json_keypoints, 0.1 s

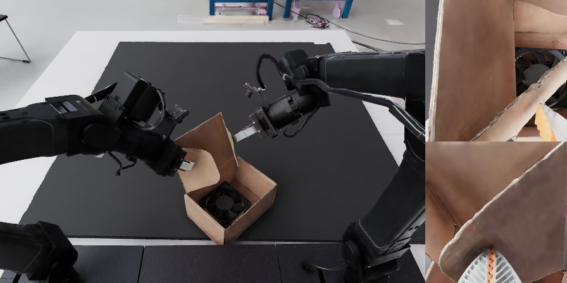R 260 -64 177, -5 81 -59, 82 -30 -48, 0. L 206 58 169, 40 -52 -76, -74 -67 8, 47. Camera -215 -9 624, 72 0 -69, -1 -100 -1
{"right": {"points": [265.9, -160.9, 248.2, 251.7, -61.1, 182.3, 268.1, -67.2, 172.6]}, "left": {"points": [158.0, 120.5, 259.7, 180.9, 35.4, 171.5, 230.2, 80.6, 166.3]}}

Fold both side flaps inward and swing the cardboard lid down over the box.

{"right": {"points": [245.9, -166.9, 235.0, 230.0, -67.2, 169.4, 246.2, -73.2, 159.3]}, "left": {"points": [137.3, 94.8, 261.0, 178.0, 22.5, 169.3, 220.1, 65.3, 174.0]}}
